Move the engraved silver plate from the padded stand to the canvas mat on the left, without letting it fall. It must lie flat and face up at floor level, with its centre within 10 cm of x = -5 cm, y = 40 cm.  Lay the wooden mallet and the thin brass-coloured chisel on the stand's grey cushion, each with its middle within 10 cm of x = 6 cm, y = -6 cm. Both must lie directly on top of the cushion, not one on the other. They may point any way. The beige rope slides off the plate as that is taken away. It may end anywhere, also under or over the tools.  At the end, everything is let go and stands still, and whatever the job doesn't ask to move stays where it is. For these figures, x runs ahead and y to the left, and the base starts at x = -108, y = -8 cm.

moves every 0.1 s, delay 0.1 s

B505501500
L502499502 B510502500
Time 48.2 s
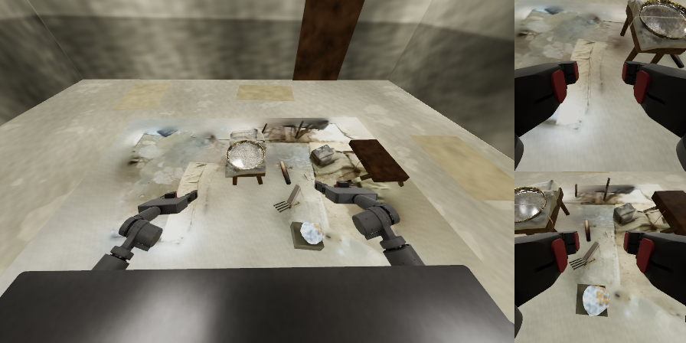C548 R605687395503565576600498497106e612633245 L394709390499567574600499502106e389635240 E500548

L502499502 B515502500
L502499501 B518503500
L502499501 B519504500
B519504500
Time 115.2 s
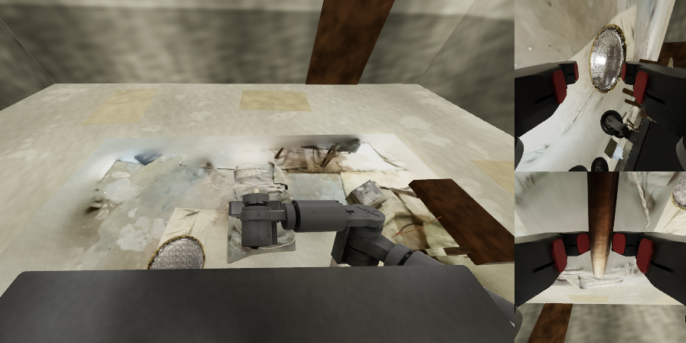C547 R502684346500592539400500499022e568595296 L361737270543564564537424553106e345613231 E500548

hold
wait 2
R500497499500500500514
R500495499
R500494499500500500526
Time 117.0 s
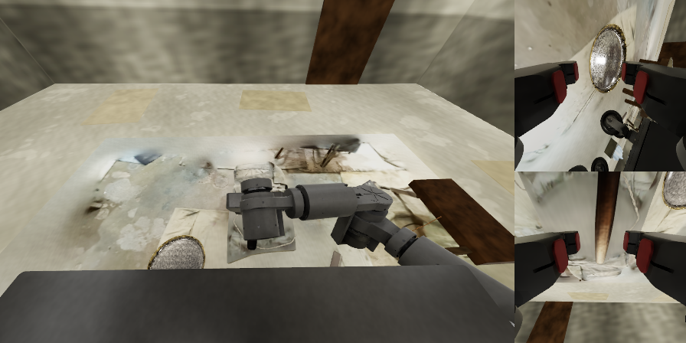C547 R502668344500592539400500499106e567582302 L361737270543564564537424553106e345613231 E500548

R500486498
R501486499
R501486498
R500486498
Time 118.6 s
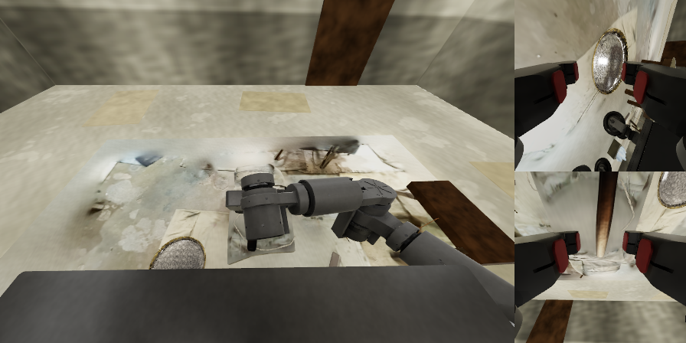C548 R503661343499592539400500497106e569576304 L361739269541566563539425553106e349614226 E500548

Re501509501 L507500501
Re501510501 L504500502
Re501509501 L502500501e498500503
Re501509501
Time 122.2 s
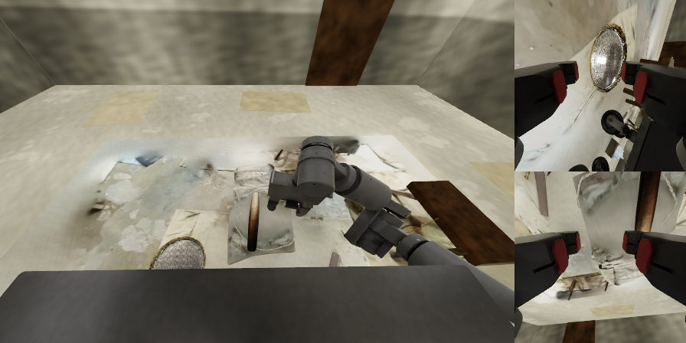C548 R538663344502598522402497522106e589592304 L363739269542565564537424553106e350614224 E500548

R515500500498503500500
R515501500498503501500
R514501500498502501500
R514500500498502500500
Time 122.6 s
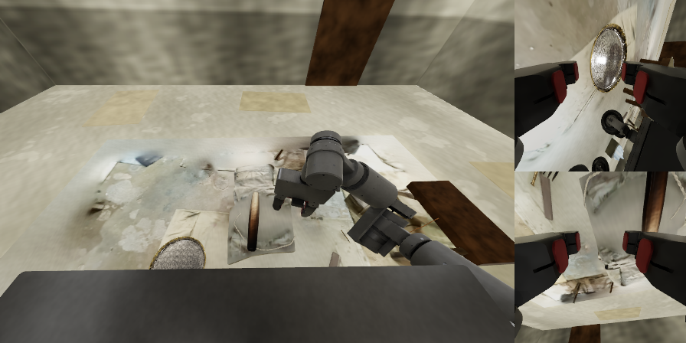C548 R544663344502598519403497526106e593593304 L363739269542565564537424553106e350614224 E500548

R515500500498503500500
R513500500498503500500
R513500500498502501500
R514500500498502501500
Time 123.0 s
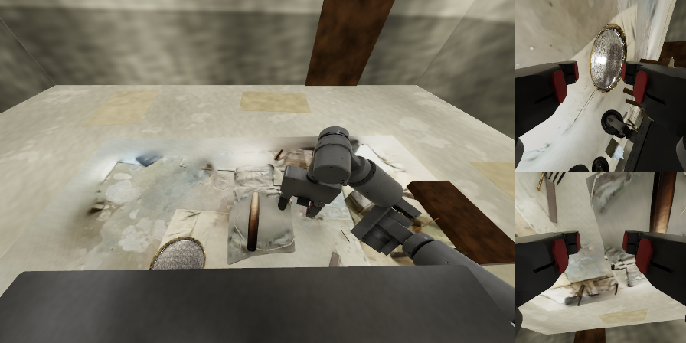C548 R550663344502599516404497529106e597593305 L363739268542565564537424553106e350614224 E500548

R515501500498503500500
R514501500498503500500
R514501500498502501500
R515501500498502501500
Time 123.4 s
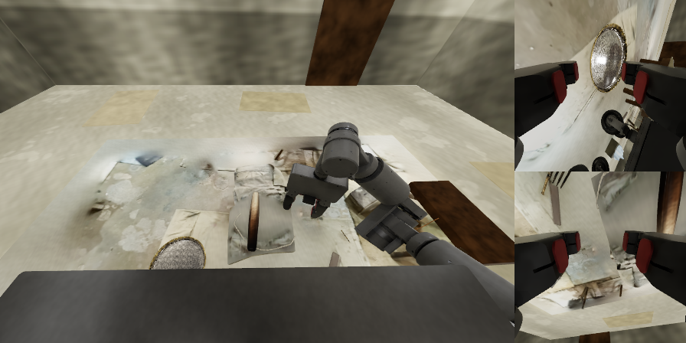C548 R555663344502599514406497533106e600594305 L363739269542565564537424553106e350614224 E500548

R515501500498503500500
R513500500498503500500e503503498
R513501500498502500500
R515502500498503500500
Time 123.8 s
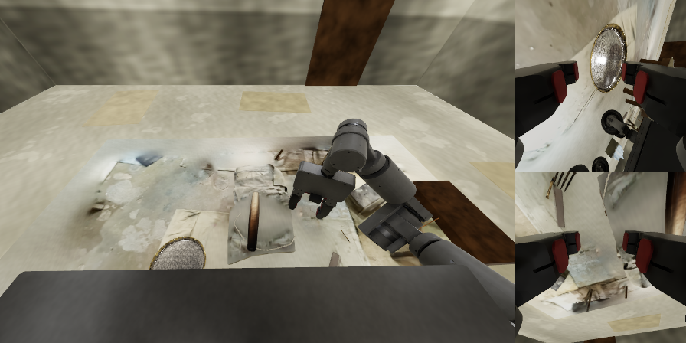C548 R562664344502599510407498537106e604595304 L363739269542565564537424553106e350614224 E500548

R514502500498503501500
R514503500498503501500
R514503500498502500500
R514502500498502500500
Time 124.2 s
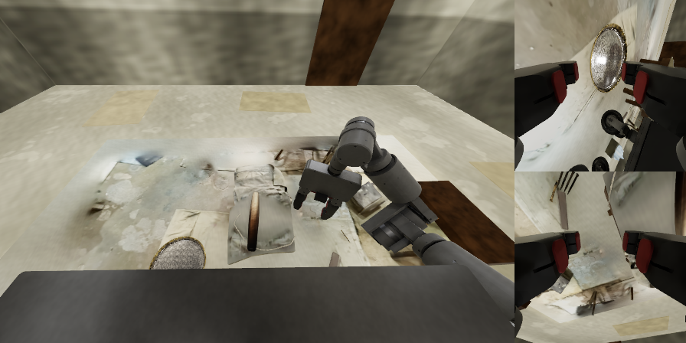C548 R567665344502600507409499541106e608595304 L363739269542565564537424553106e350614224 E500548

R514502500498503501500
R513502500498503501500
R513503500498503500500
R513504500498502500500
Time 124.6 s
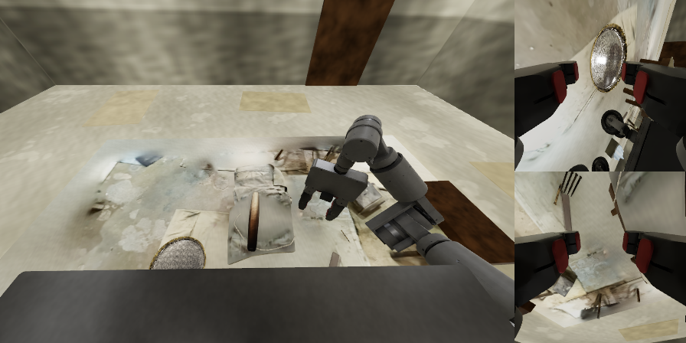C548 R573666344501600504411499545106e611595303 L363739269542565564537424553106e350614224 E500548

R513504501499503500500
R514505500499503500500
R513505500499503501500
R513504500498503501500
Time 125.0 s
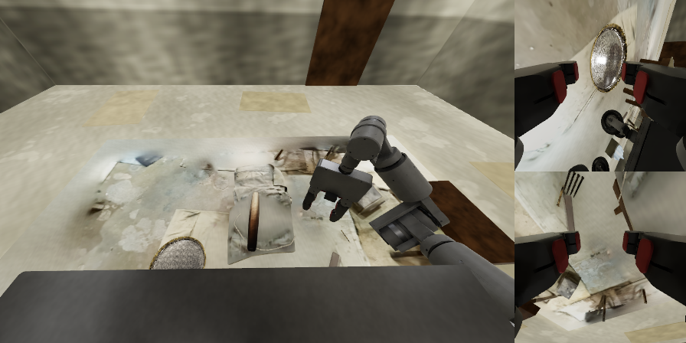C548 R579668344501600502413500548106e615596302 L363739269542565564537424553106e350614224 E500548

R514504500498503500500
R512504500499503500500
R511504500500503500500
R512505500500503500500
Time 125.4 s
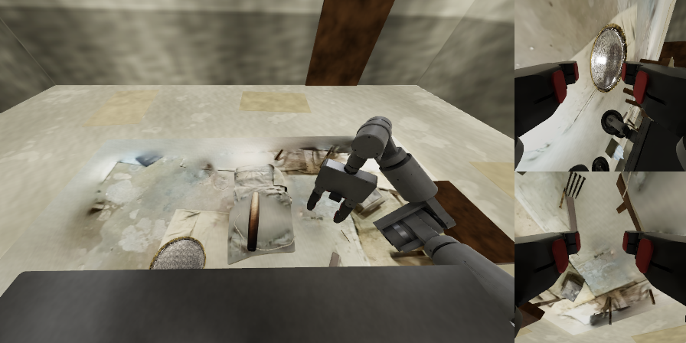C548 R584670344501600500415500552106e618597301 L363739269542565564537424553106e350614224 E500548

R513506501499503500500
R513507501500504500500
R513506500500504500500
R514506499500504500500
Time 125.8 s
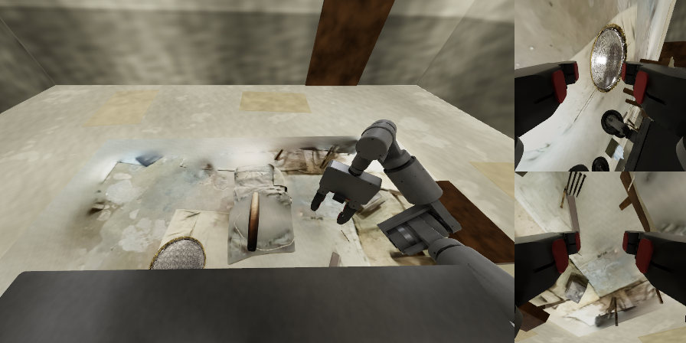C548 R589673344501600500417501556106e621598299 L363739269542565564537424553106e350614224 E500548

R513506500500503500500
R511506500500503500500e502505496
R511506501500503500500e501505496
R512507500500504500500
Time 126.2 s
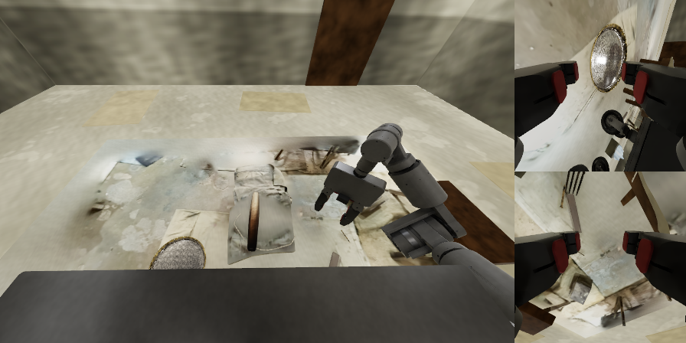C548 R594676345500600500421500561106e624600297 L363739269542565564537424553106e350614224 E500548

R511507500500503500500
R512508500499503499500
R512508500500504499500
R512508500500504500500
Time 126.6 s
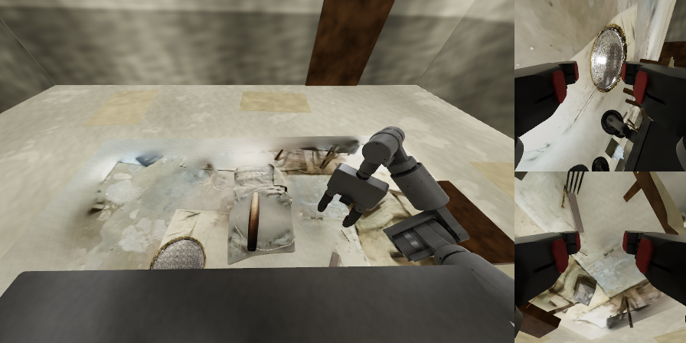C548 R599679345501600499424501565106e626602295 L363739268542565564537424553106e350614224 E500548

R513508500500503500500
R510507500500503500500
R510507500500503500500
R511508501500503500500
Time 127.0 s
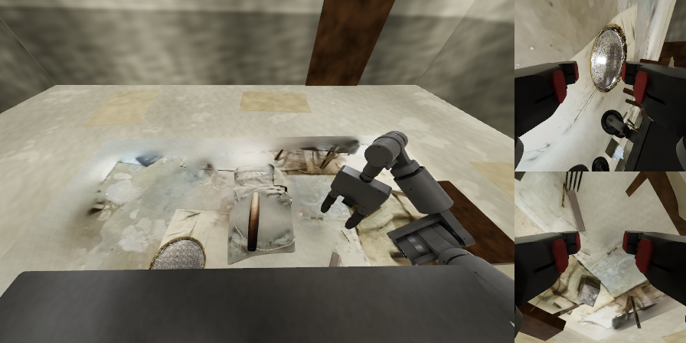C548 R603682345501600499427501568106e629603293 L363739269542565564537424553106e350614224 E500548

R512508500500504500500
R511508500500504500500
R511509500499503500500
R511509500500503500500
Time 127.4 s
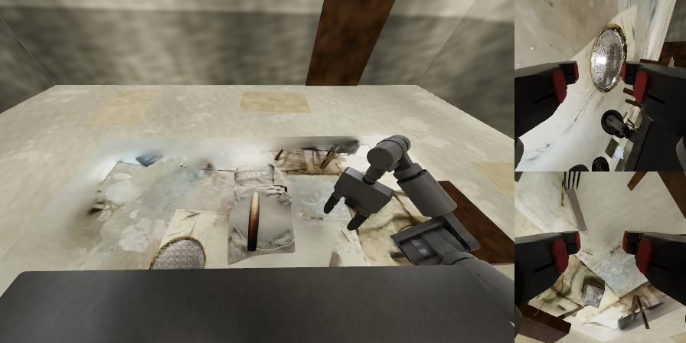C548 R608686345501600499431501572106e631604291 L363739269542565564537424553106e350614224 E500548

R511508500500503500500
R510507500500503500500
R510507500500503500500e500504496
R511508500500503499500e499504496
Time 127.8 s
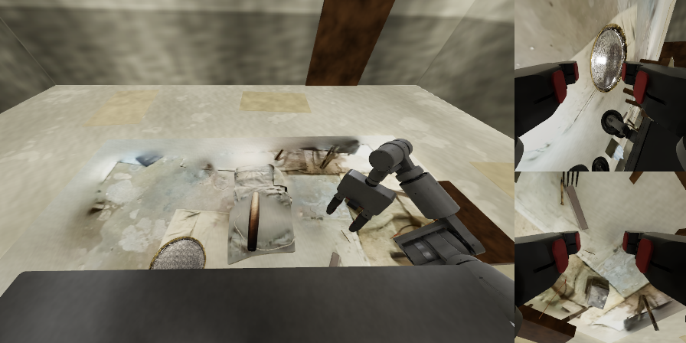C548 R613689345501600499434501576106e633605289 L363739269542565564537424553106e350614224 E500548

R512509501500504499500
R511509500500504500500
R511508500500503500500
R511509500500503500500
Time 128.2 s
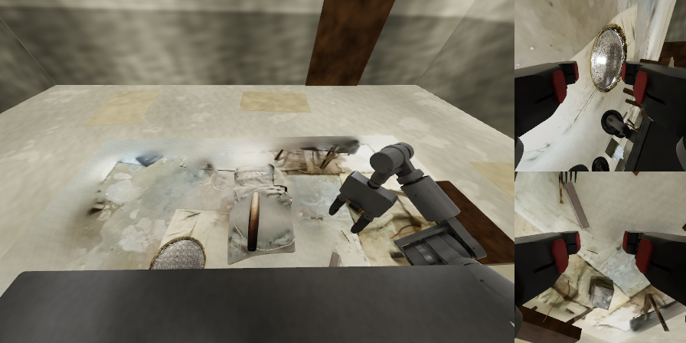C548 R617693345501600499438502579106e634606287 L363739269542565564537424553106e350614224 E500548

R511509500500504500500
R510507500500503500500
R510507500500503500500
R511508500499503500500
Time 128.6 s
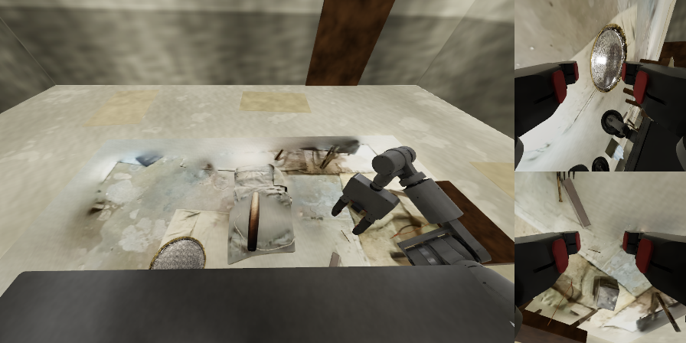C548 R621697346501600499442502582106e635607285 L363739269542565564537424553106e350614224 E500548

R511509500499503500500
R511508501500503500500
R511508501500503500500
R511508500500504500500
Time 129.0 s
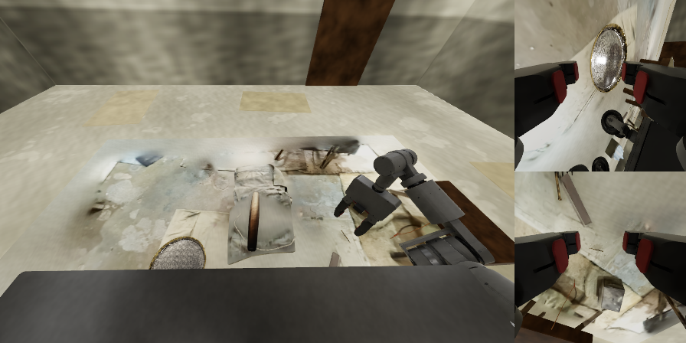C548 R626701346501600498446502584106e637607284 L363739269542565564537424553106e350614224 E500548

R511509500500504500500
R510508500
R510507500500503499500
R511508500500504499500
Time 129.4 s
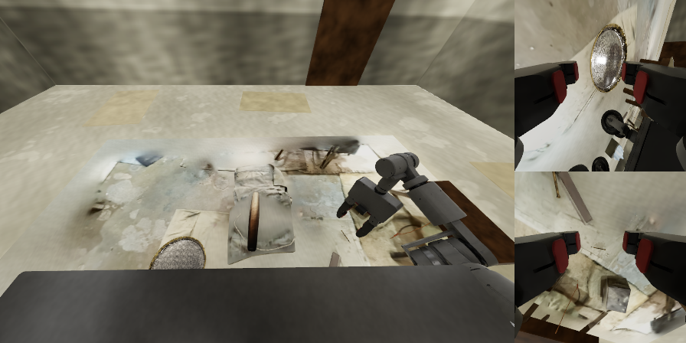C548 R629704346501600498450503586106e638607283 L363739269542565564537424553106e350614224 E500548

R511509500500503500500
R511509500500503500500
R511508500500504500500
R511508500500504500500
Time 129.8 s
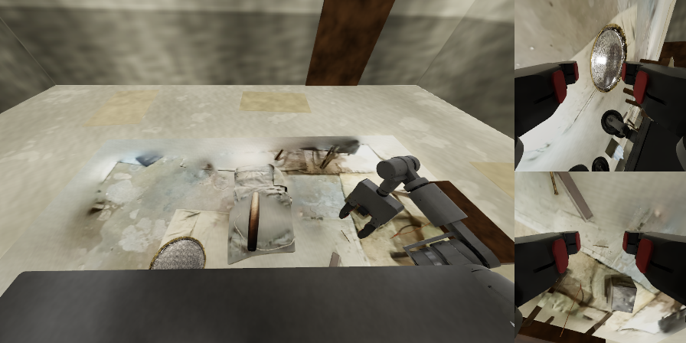C548 R635708346501600497455503589106e639607282 L363739269542565564537424553106e350614224 E500548

R511508500500503500500
R509508500500503500500
R509509501e496502500
R509510501500503500500e495502501
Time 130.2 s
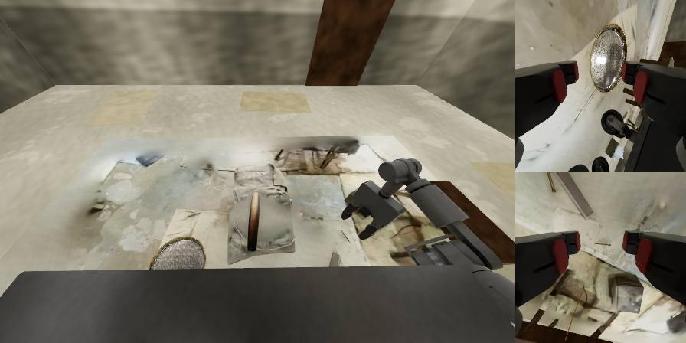C548 R639712346501600497460503591106e639607282 L363739269542565564537424553106e350614224 E500548

R509510500500504500500
R508510500500503500500
R508511500500503500500
R509511500500503500500
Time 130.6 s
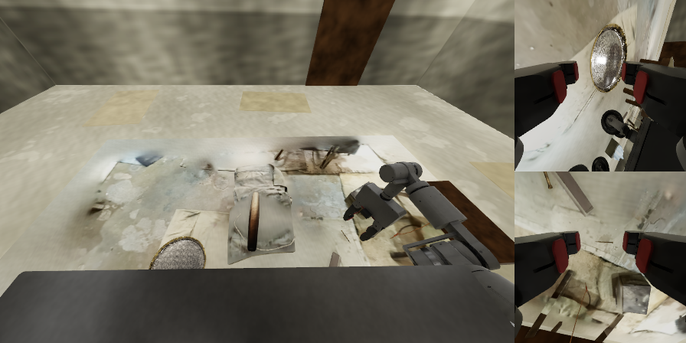C548 R643717346501600497465503593106e638608282 L363739269542565564537424553106e350614224 E500548

R509510501500503499500
R507509500
R506510500
R505512500
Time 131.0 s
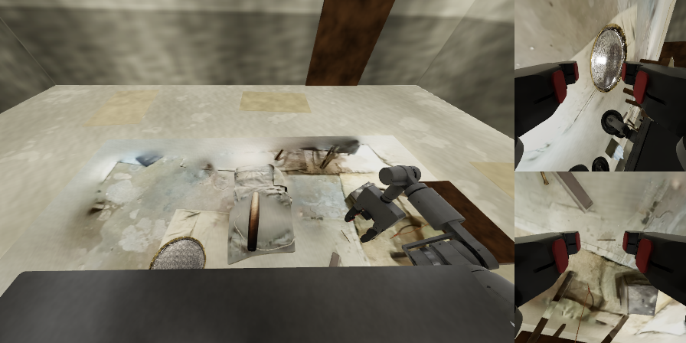C548 R646721346501600497467503594106e638608282 L363739269542565564537424553106e350614224 E500548

R505513500
R504513501
R504512501
R504512501
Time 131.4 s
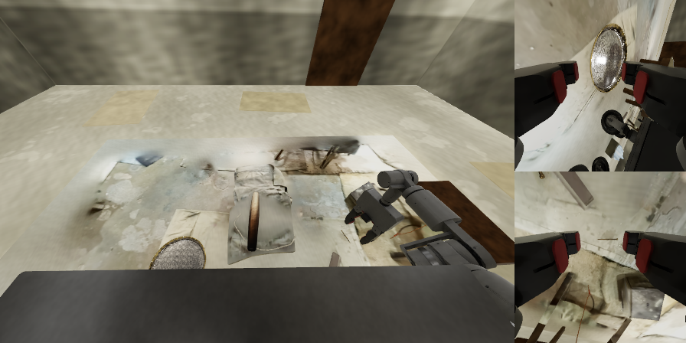C548 R648727346501600497467504594106e637608283 L363739269542565564537424553106e350614224 E500548

R505513500
R504511500
R503510500
R502510500
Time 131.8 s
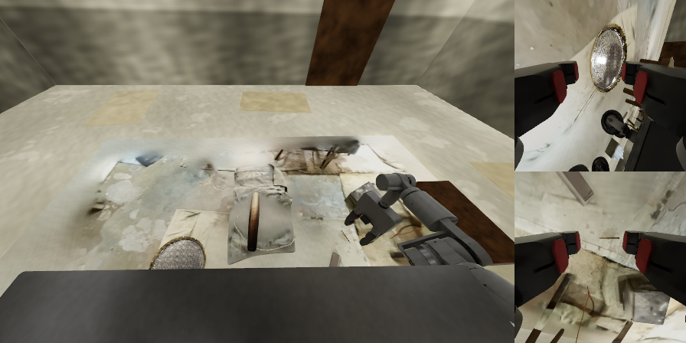C548 R650732346502600497467504594106e635608284 L363739269542565564537424553106e350614224 E500548

R501509501
R501507501
R501506501
R501507500
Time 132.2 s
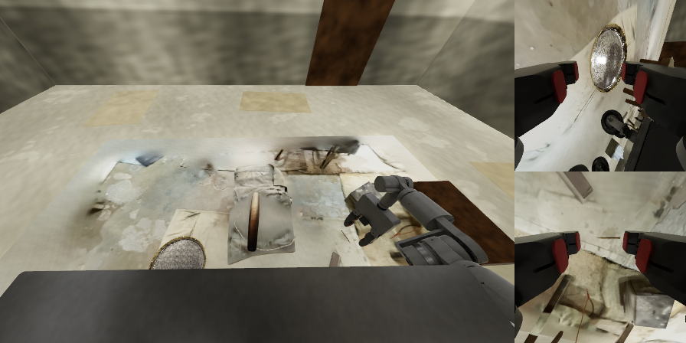C548 R651736346502600497467504594106e634607285 L363739269542565564537424553106e350614224 E500548

R501506500
R501505500
R501504500
R500504500
